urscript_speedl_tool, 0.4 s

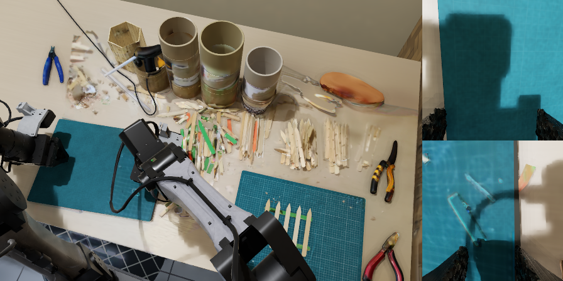R -135 781 261, -25 93 27, 93 30 -21, 41. L -382 779 302, 26 96 14, 96 -24 -14, 70. Camera 802, 0 91 40, 100 0 0

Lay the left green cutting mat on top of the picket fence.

speedl(in_tool([-0.002, 0.021, 0.003, -0.03, -0.35, 0.03]), a=5) # right
rq_move(146) # right
speedl(in_tool([0.008, -0.006, -0.004, -0.16, -0.35, -0.06]), a=5) # left
rq_move(66) # left
